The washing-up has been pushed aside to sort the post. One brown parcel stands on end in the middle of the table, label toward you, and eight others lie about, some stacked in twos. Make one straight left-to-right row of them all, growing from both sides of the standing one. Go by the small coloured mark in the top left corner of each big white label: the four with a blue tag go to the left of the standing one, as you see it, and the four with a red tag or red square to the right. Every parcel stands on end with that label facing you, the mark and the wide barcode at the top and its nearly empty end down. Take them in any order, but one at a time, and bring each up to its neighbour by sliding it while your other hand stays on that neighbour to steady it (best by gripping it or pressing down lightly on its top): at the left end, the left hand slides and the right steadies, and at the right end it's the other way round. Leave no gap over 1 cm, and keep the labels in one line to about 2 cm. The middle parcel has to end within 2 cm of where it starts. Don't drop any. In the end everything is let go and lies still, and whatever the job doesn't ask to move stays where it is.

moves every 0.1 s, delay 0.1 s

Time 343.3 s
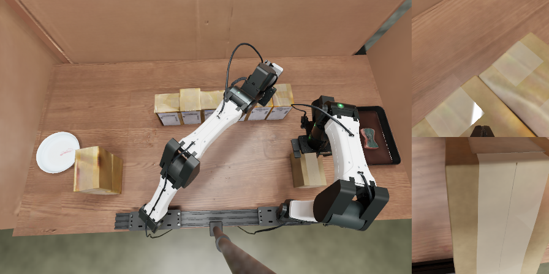C571 R594694293520595477598481503093 L555677358551563558575500434000

R508503498497499497500 L500498500
R505503499498499498500 L500498500
R502502500
L500498500
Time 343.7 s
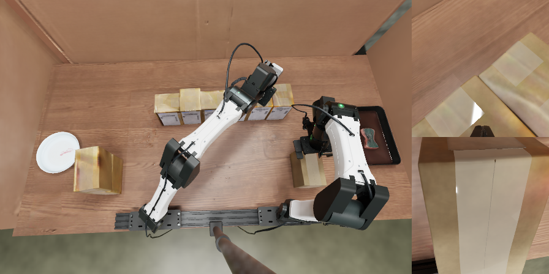C571 R596695293523594475597477504093 L555677358551563558575500434000

hold
L500498500
L500498500
hold
hold
L500498500
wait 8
R500503499
R501506498
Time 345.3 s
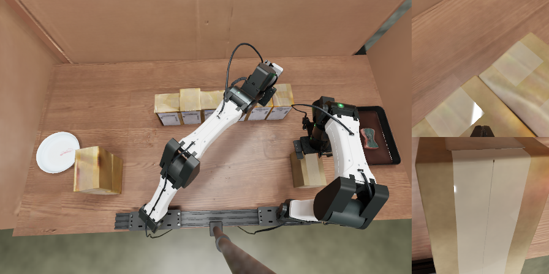C571 R596695293523594475597477504093 L555677358551563558575500434000

R501508497
R501508495498500501500
R502507496
R503508496
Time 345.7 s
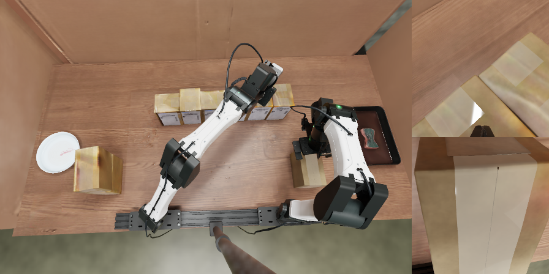C571 R596698293523594475597478505093 L555677358551563558575500434000

R503509496
R503509495
R503509496
R503507496
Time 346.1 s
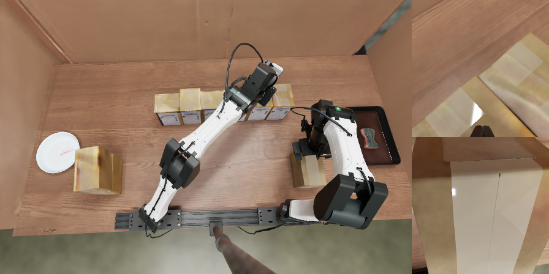C571 R597700292523594475597478505093 L555677358551563559575500434000

R502507496
R502508496
R501509495
R501510495
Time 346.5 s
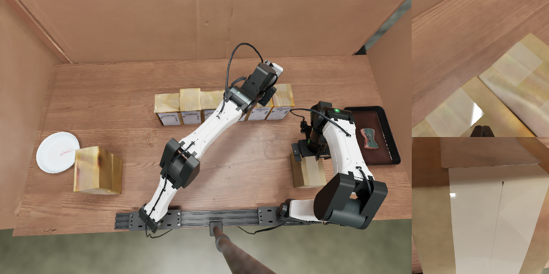C571 R597703292523594475597478505093 L555677358551563559575500434000

R501510495
R502506496
R502503496
R502502497
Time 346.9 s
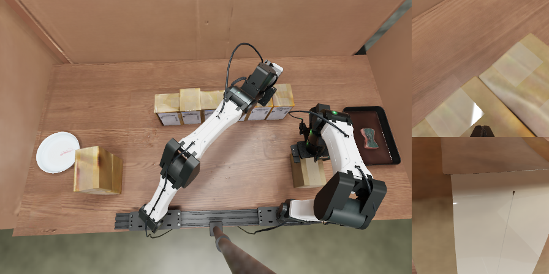C571 R597705291522594474597478505093 L555677358551563559575500434000

R502502497
R501501497
R501501497
R501501498
hold
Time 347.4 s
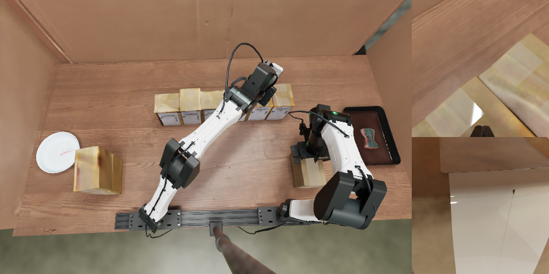C571 R597705291522594474598478505093 L555677358551563559575500434000

hold
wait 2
R504500500501501499500
R507500499501503498500
R508499498501503498500
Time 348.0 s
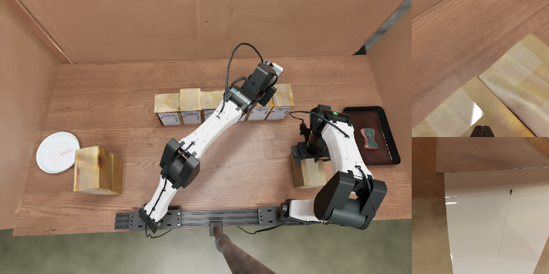C571 R598705291522594474598478503093 L555677358551563559575500434000

R509498498501503498500
R510498498501504497500
R508498499501502498500
R505498499
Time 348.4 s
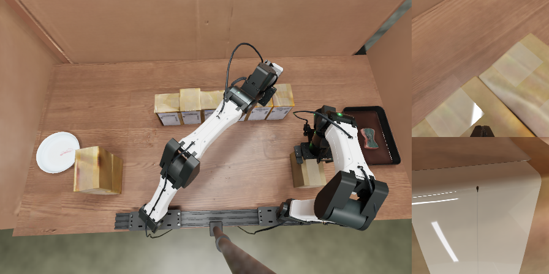C571 R600705290521594474597478499093 L555677358551563559575500434000

R503498500
R503501499
R503504498
R503506497
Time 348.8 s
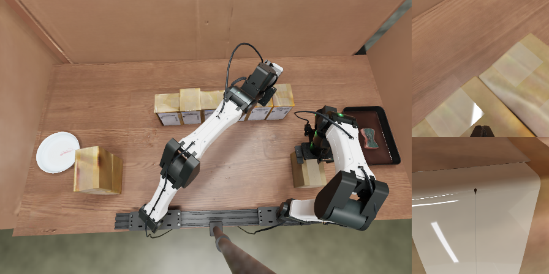C571 R601707290521594474597478499093 L555677358551563559575500434000

R502505497
R502505497
R502503498
R501503498500500500500
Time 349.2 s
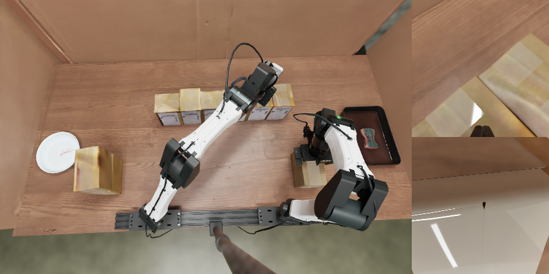C571 R601709289521594474597478499093 L555677358551563559575500434000

R500504499499500503500
R499506499499500505500
R498507499499500506500
R497508499499500506500
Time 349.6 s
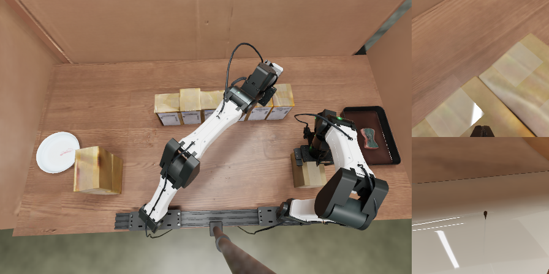C571 R601711288518595473598481499093 L555677358551563559575500434000

R496508499498500507500
R494509499498500508500
R494508500499499508500
R494507500500499509500
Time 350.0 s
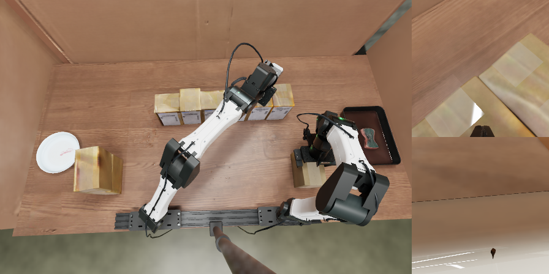C571 R601713288513595471599487499093 L555677358551563559575500434000

R494508499500500510500
R494509499500500511500
R493510500500499512500
R493508500500499510500
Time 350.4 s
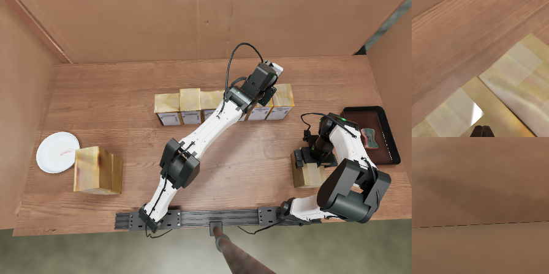C571 R600716287504595470600496498093 L555677358551563559575500434000

R495502501502499506500
R498497502503499502500
R500494503503499500500
R500494503503499499500
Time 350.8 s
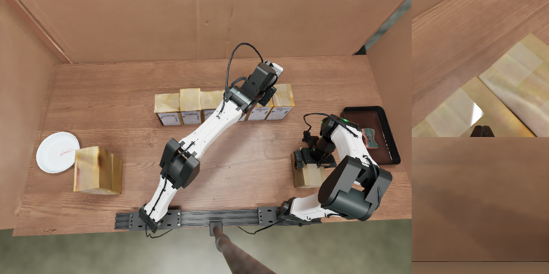C571 R600717287500595470600500500093 L555677358551563559575500434000

R500494503503500499500
R500494503503500499500
R500495503503500499500
R500495503503500499500
R500495503503500499500
R500496503
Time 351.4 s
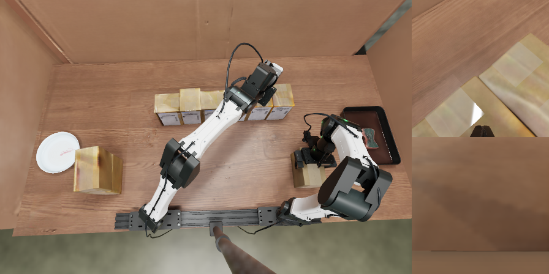C571 R600716287501596471600499500093 L555677358551563559575500434000

R499497502
hold
hold
hold
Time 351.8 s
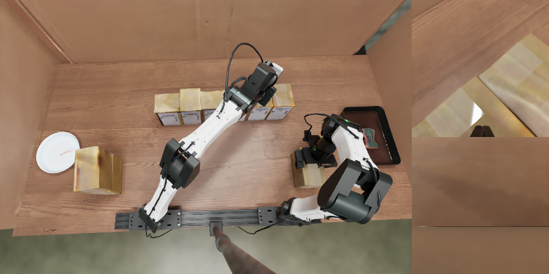C571 R600716287501596472600498500093 L555677358551563559575500434000

hold
R500500501501500500475 L488499495496503499500
R500500501501500500475 L475497490491506497500
R500493500500500501487 L466496484488509496500
R500487500500500501491 L458492486488509494500
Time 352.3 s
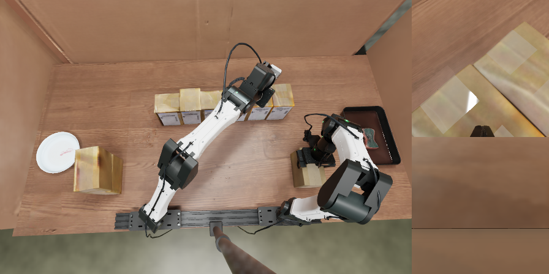C571 R600715287501596473600499500078 L551677355554566552573494432000

R501481502501500500491 L459494485488510493500
R503478506503500499491 L463499480487512493500
R501473510507494499490 L465502478486513492500
R498469511510489499490 L466503477487513491500
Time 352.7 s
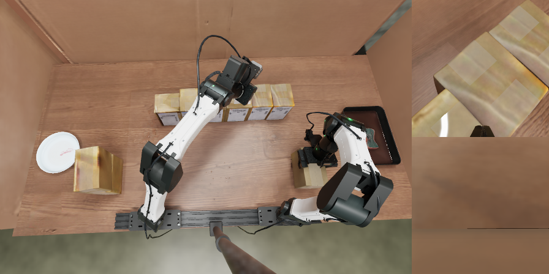C571 R599710287501596473600499500078 L537674352562568540567480429000

R494471513513484499490 L465501477488512490500
R492476515515480499490 L466500475488512490500
R489482515514478500490 L466499474489512489500
R488485513514477500490 L466499475490511489500
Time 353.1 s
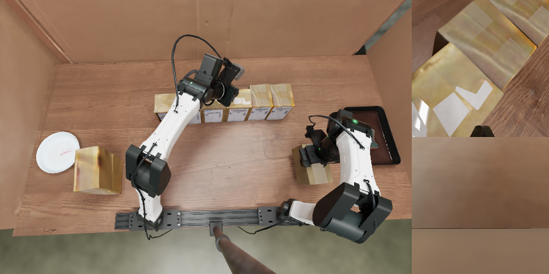C571 R597701290506599488599496515078 L524673347570566526560465428000

R487489511513476500490 L466499474491510488500
R485492508512476500490 L467499474492510487500
R484494507511476501490 L467500473492510487500
R483495508512476501490 L467500473492509486500
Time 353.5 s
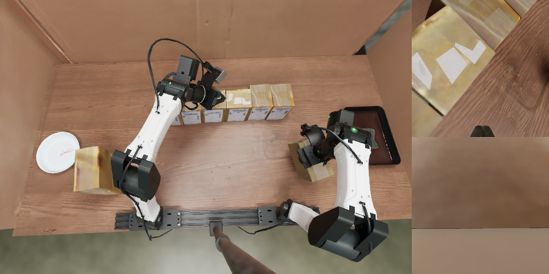C571 R594697294509599507593489535078 L512673341578561515552452429000

R482495508512476500490 L468500473493508485500
R481495508512476500490 L469499473494507484500
R480495507512476501490 L473497475495507485500
R480496508512476501490 L477496478496506485500
